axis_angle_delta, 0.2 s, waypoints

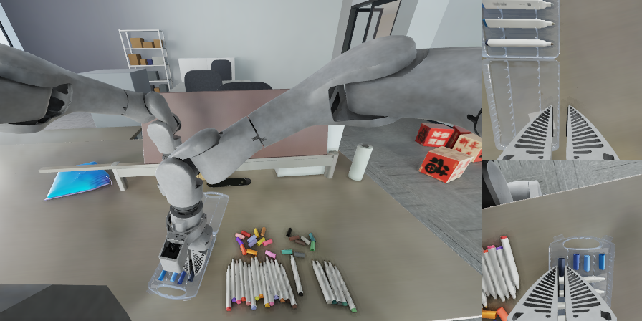R 72 167 42, 2 8 -100, 15 98 8, 10. L 332 246 39, 12 -2 -99, 15 99 0, 25. Base. Camera -241 25 568, 87 2 -50, 1 -100 -1

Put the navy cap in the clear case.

right position: -0.3 0.0 -1.0; rotation: 0.19 0.96 -0.20 0.4; gripper: 0.6
left position: 0.0 0.0 0.0; gripper: 2.7
base: 0.0 0.0 0.0
